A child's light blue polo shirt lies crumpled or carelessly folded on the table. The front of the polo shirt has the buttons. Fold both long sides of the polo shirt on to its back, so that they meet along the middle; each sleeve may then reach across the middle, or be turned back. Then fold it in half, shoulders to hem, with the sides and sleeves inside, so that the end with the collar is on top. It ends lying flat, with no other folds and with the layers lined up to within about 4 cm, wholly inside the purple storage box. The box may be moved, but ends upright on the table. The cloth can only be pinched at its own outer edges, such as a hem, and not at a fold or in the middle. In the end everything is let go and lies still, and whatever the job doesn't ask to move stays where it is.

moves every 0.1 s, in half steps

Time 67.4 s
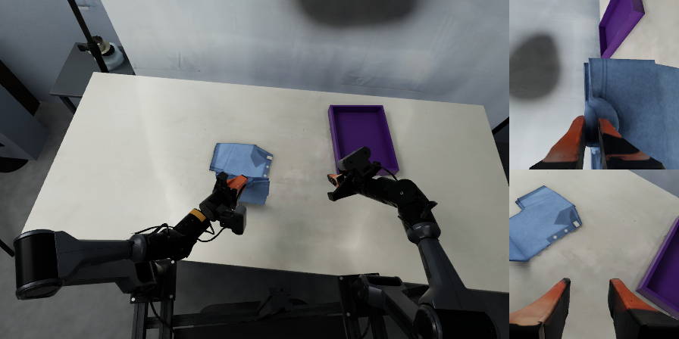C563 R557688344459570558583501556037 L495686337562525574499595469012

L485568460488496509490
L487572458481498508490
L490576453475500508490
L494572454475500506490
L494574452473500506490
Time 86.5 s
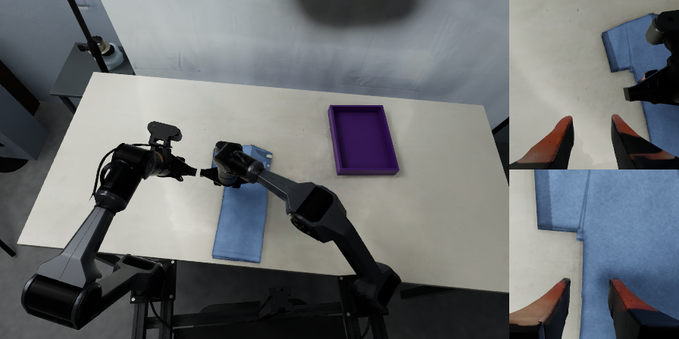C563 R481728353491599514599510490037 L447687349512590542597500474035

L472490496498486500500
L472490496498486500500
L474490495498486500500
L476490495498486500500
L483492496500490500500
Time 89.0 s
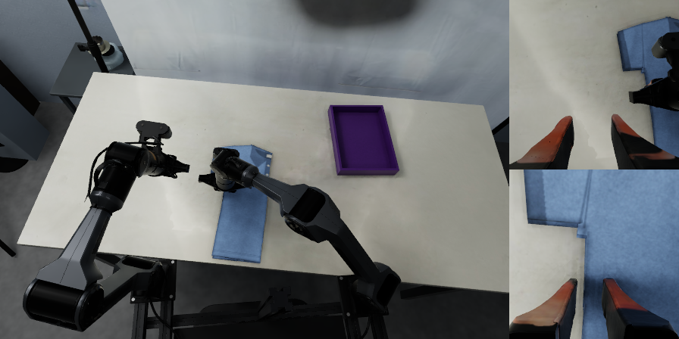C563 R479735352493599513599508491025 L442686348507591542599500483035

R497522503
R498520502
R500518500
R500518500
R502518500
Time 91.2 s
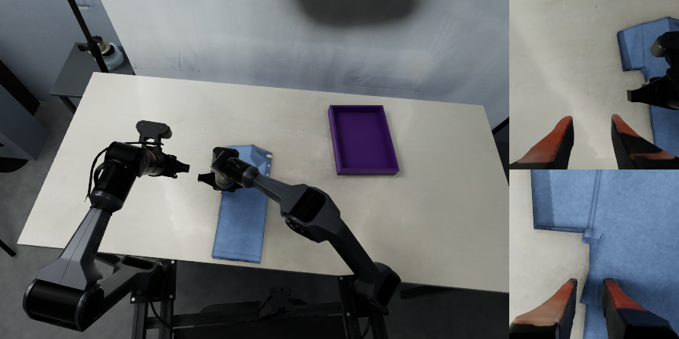C563 R478736353491598515599511491025 L442686348507591542599500483035

R505488495
R503488497
R503488497
R503488497
R503488497
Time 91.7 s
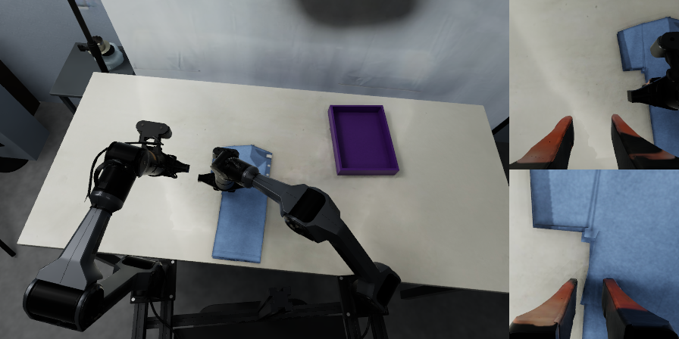C563 R478736353491599515599510491025 L442686348507591542599500483035

R502490498
R500490500
R498490502
R497490503
R497492503
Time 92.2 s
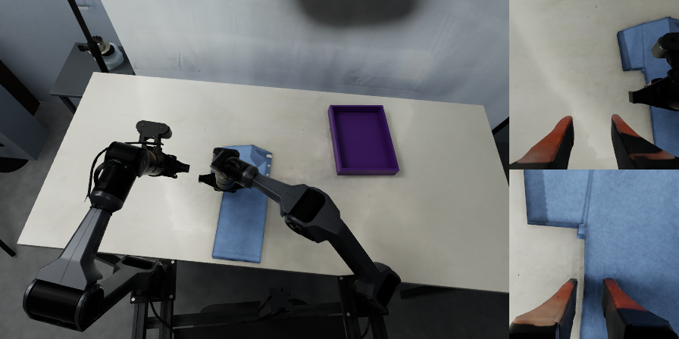C563 R479735352493599513599508491025 L442686348507591542599500483035

R495492503
R495492503
R497494503
R497494503
R498496502
R500496502
R500496502
R500496502
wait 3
R500498502500500502476
R500498500500500500476
R500500500500500500490
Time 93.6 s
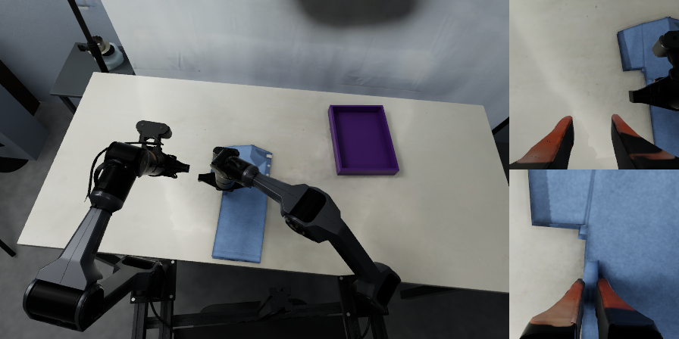C563 R479734352492599513599509490012 L442686348507591542599500483035

R500502500500500500490
R500502500500500500490
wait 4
R508480500499500506490
R514458499501500512490
R518442500502500518490
R519434502504500520490
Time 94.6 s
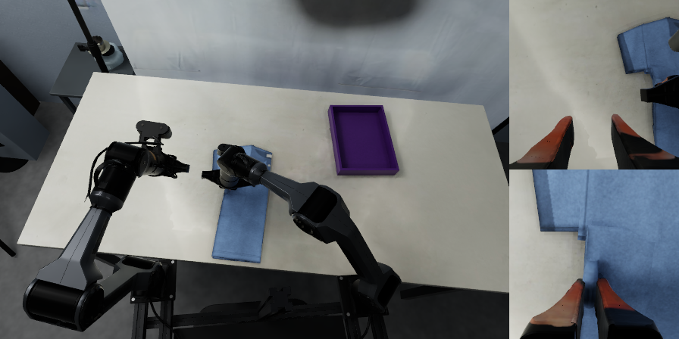C563 R481728352487598513598515489012 L442686348507591542599500483035

R511456504503498514490
R505478503502498508490
R498494500
hold
hold
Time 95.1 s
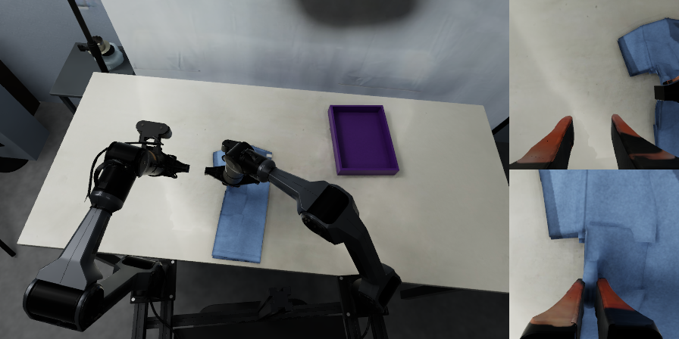C563 R483724352483598514598519489012 L442686348507591542599500483035

hold
hold
hold
hold
hold
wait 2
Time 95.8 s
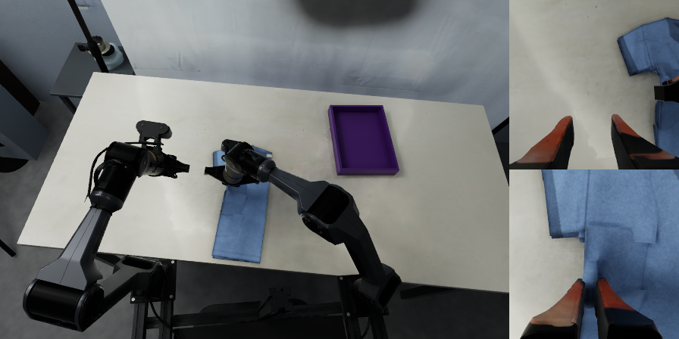C563 R482724352482597514598519490012 L442686348507591542599500483035

R516472500501500504490
R531442499500500510490
R545420500501500514490
R552414503501500516490
R562422501501500514490
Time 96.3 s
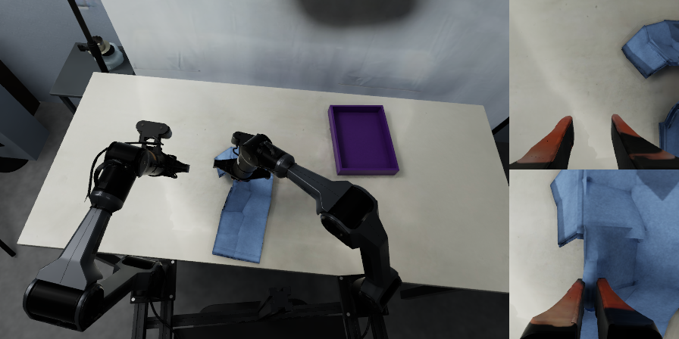C563 R488713351476596514596526490012 L442686348507591542599500483035

R567430498501500514490
R575442496502500510490
R581448495502500510490
R583460494501500506490
R583470496501500506490
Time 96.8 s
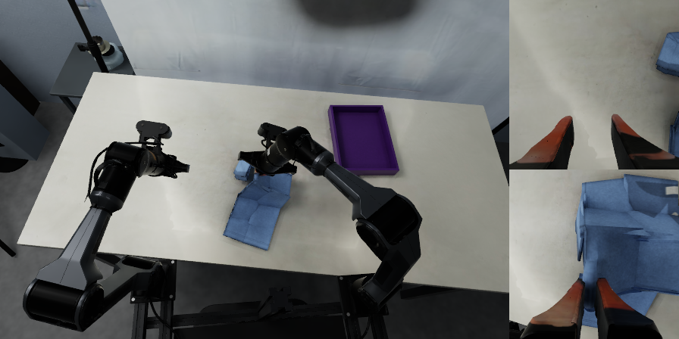C563 R506699350468593516594534490012 L442686348507591542599500483035

R561482497
R562494495
R570502493
R558504493
R561512497
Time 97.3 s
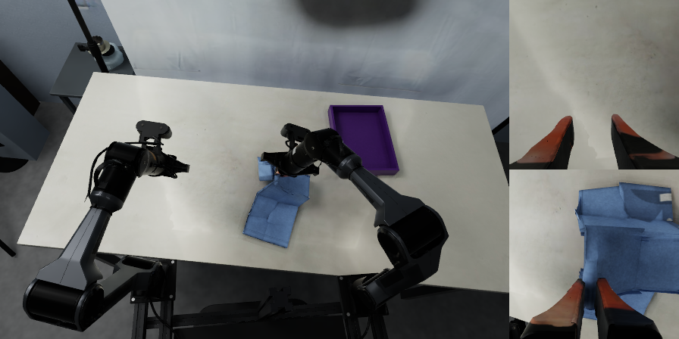C563 R520698349467593515593535490012 L442686348507591542599500483035

R565520498
R553520499
R551528499
R547532498
R547534498
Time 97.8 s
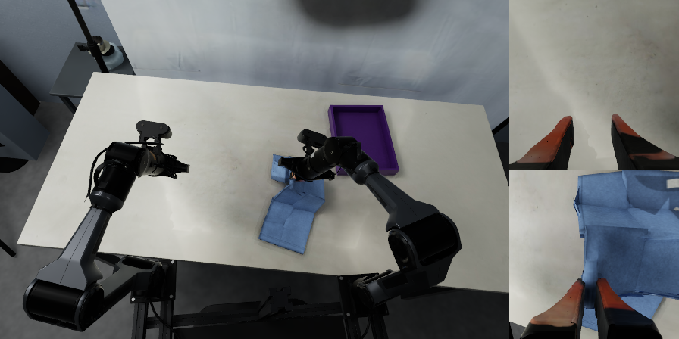C563 R531703347467593515593535490012 L442686348507591542599500483035

R531524499
R522522499
R516522500
R516524500
R515522501
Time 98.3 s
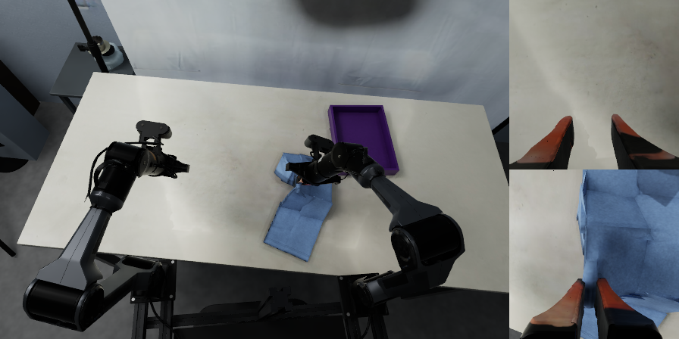C563 R536708347466593516593535491012 L442686348507591542599500483035

R513520501
R511518502
R510520500
R510520500
R510520500
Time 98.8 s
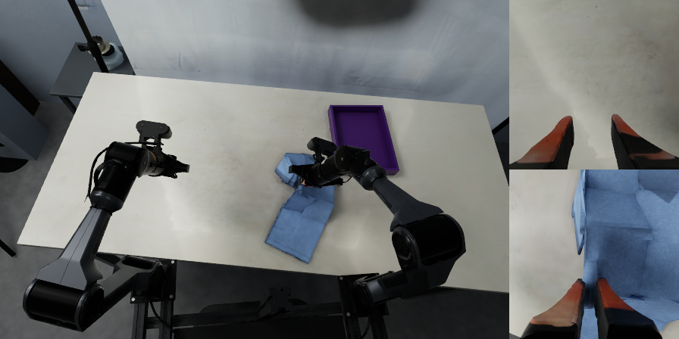C563 R538710347466593516593536491012 L442686348507591542599500483035

R506514501
R504512501
R502510500
R502510500
R502510500
